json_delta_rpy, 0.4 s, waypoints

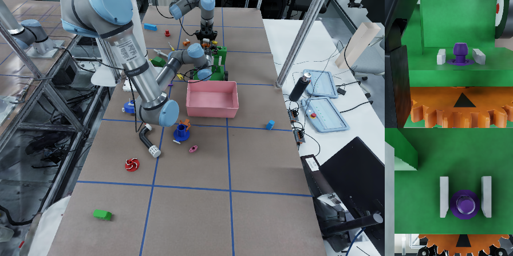R 444 44 283, 2 100 0, -100 2 1, 65. L 444 117 240, 2 26 -96, -100 2 -1, 47. Camera 420 -1132 1012, -3 57 -82, 100 5 0

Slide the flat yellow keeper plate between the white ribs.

{"right": {"position": {"x": 0.2, "y": 0.4, "z": 0.0}, "rotation": {"roll": 0.1, "pitch": 0.0, "yaw": 0.0}}, "left": {"position": {"x": -86.5, "y": 25.4, "z": 34.9}, "rotation": {"roll": -17.2, "pitch": -11.1, "yaw": 11.9}}}
